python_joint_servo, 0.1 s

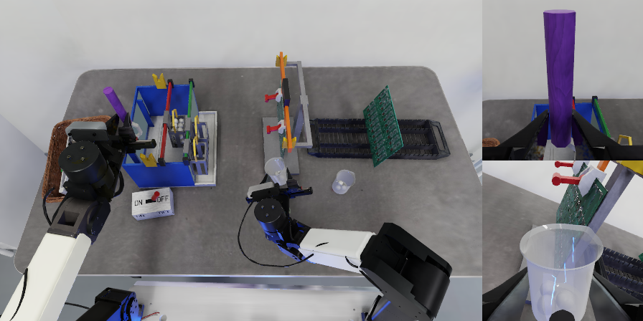R joints 53 101 41 40 55 -5, 355 -66 134, 97 -5 -22, 3 -93 36, 48. L joints -7 58 54 -4 -10 -1, 372 286 345, 98 4 -18, 4 -100 0, 18. Camera -7 5 870, 47 4 -88, 4 -100 -2
right.servo_j([0.926, 1.770, 0.711, 0.700, 0.963, -0.081])
right.gripper.move(0.048)
left.servo_j([-0.121, 1.012, 0.944, -0.070, -0.167, -0.017])
left.gripper.move(0.018)

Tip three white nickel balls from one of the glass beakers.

right.servo_j([0.942, 1.801, 0.848, 0.567, 0.933, -0.178])
right.gripper.move(0.004)
left.gripper.move(0.000)
